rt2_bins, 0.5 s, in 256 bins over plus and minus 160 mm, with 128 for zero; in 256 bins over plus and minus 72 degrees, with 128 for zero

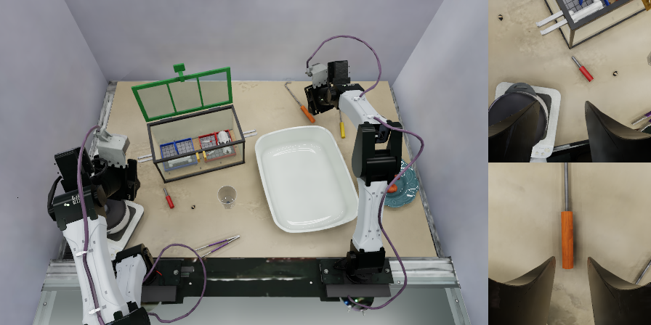R 562 -237 68, 58 27 -77, 44 -90 2, 36. L 199 324 221, 70 -15 -70, -20 -98 1, 50. Camera -150 22 976, 47 0 -88, -1 -100 0

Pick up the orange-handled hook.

0 128 128 128 128 128 128 150 129 128 128 128 128 128 109
